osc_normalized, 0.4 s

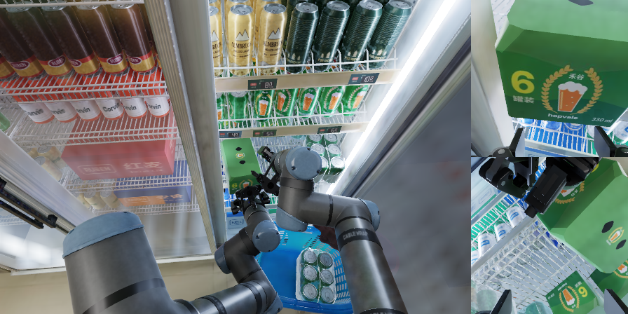R 565 -136 194, 58 6 -82, 47 79 39, 87. L 528 -43 31, 76 13 -64, 27 -96 11, 69. Camera 73 2 890, 60 0 -80, -1 -100 0

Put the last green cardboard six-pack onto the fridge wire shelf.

[-0.028, -0.023, 0.021, -0.018, 0.023, -0.029, -1.00, 0.013, -0.016, 0.004, 0.036, -0.018, 0.007, -0.59]
